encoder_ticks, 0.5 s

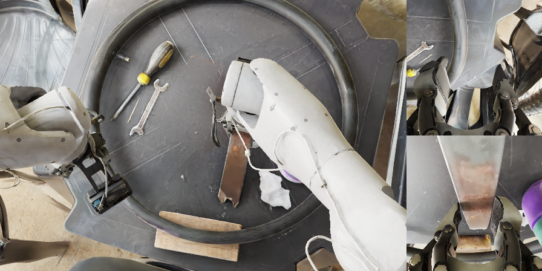R joints 15 -87 -37 -61 50 41 56, 461 -32 53, -6 0 -100, 8 -100 0, 44. L joints -60 -51 66 -125 42 -49 -16, 290 235 152, -7 1 -100, -79 61 6, 59. Camera 221 -25 1073, 20 6 -98, 31 -95 0
2218,1054,1627,1350,2622,2520,2687,44,1363,1465,2797,625,2530,1496,1861,59

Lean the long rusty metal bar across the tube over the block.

2223,1051,1627,1353,2622,2520,2694,0,1361,1466,2796,623,2531,1498,1859,60
